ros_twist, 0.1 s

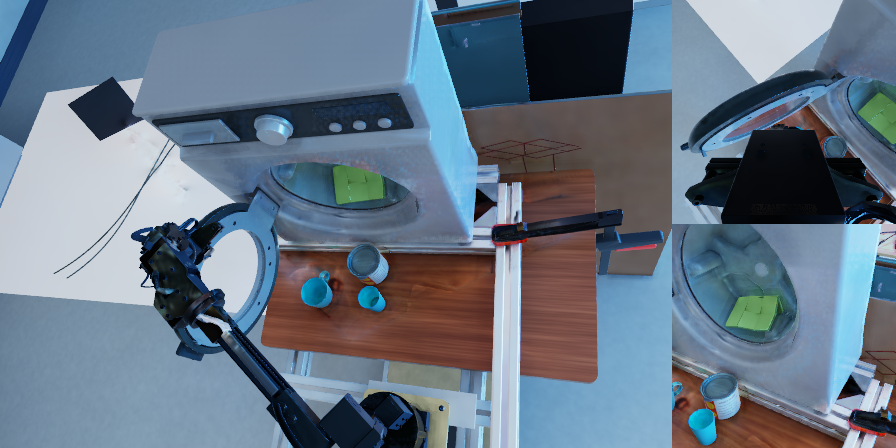R 182 219 368, 34 41 -85, 77 -64 0, 0. Camera 3 -250 918, 34 42 -84, 17 -91 -38

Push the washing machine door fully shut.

twist: {linear: {x: -0.047, y: 0.111, z: 0.041}, angular: {x: -0.23, y: 0.17, z: 0.36}}
gripper: {position: 0.000}
